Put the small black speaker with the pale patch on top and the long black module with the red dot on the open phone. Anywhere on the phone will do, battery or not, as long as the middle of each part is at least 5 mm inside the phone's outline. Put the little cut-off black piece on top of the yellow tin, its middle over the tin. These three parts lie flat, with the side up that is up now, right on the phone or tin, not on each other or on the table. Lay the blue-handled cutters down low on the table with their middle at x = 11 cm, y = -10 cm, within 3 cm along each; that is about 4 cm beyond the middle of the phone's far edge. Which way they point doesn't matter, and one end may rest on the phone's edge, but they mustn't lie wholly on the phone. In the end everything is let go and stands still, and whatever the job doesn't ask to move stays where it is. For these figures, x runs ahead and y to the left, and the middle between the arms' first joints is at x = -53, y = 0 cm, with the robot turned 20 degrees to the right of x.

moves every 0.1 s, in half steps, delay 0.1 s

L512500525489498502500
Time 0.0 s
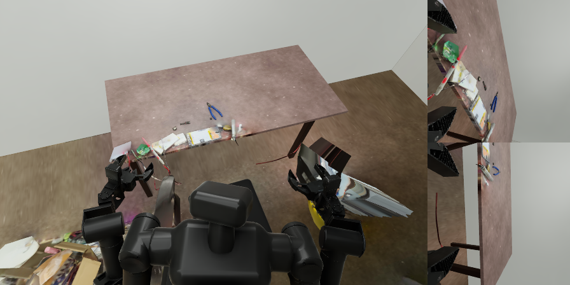C557 R594731374476524594597501525082e592750244 L430732380527526593596501472082e431755259

L524500550481494504500
L541486567478496507460
L545490569475496505460e365438655
L530498548475498505460e374428603
L532504553467494506467e347388599
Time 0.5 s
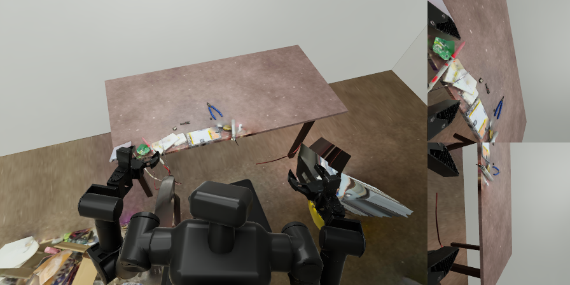C557 R594731374476524594597501525082e592750244 L435733392522539589597499477059e417753282

L535508563458492508484e328342603
L524510546462492506493e358356577
L516530547454486507500e377340588
L519538554451486508500e417346603
L524532553461484507500
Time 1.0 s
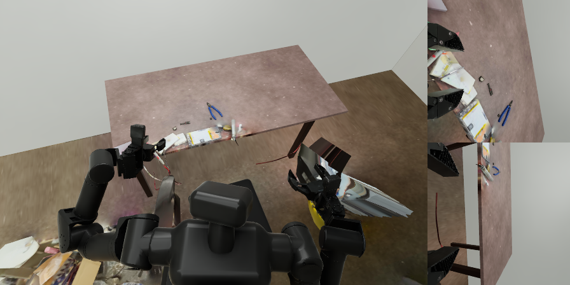C557 R594731374476524594597501525082e592750244 L442735404515560578599498483035e393730300

L525522551469480506500
L529520549473478504500
L534518550473478501500e547476598
L535520551474476499500e550472590
L530520552476474500500
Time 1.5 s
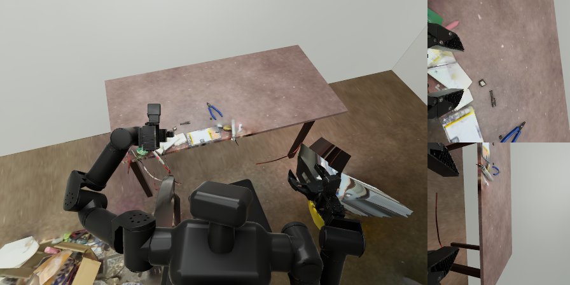C557 R594731374476524594597501525082e592750244 L447741416498580560600499504035e397716324

L534524550483476500500
L526522547490480500500
L520522538494484501500
L512516528497488501500
L511512522497490501500
